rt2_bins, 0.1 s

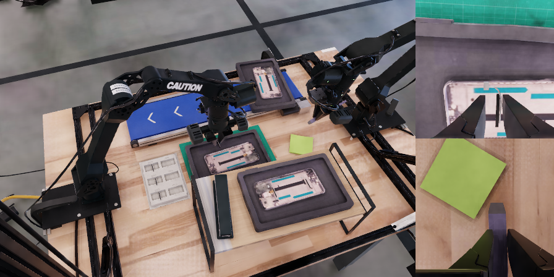R 12 -277 95, 1 25 -97, 100 0 1, 9. L 32 61 76, 0 0 -100, 1 -100 0, 11. Camera -526 279 894, 57 -19 -80, -32 -95 0

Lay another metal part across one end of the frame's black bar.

0 128 128 128 128 128 128 255 123 117 126 128 128 128 255
